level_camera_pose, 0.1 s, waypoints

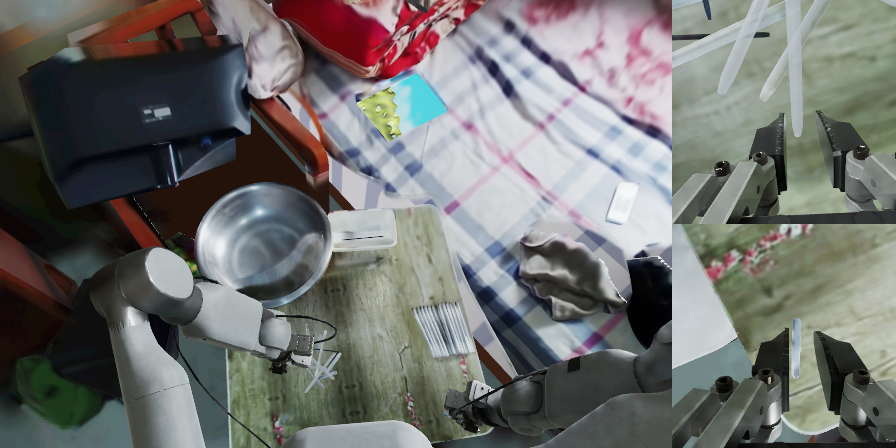R 280 1251 117, -22 97 6, 30 1 95, 19. L -132 1312 241, 0 100 -1, -15 -1 -99, 19. Camera 1336, 0 90 44, 100 0 0
R570813279478597506530501595019 L467828310500600499485499401019

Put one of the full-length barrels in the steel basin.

L467830311500600500485500401019
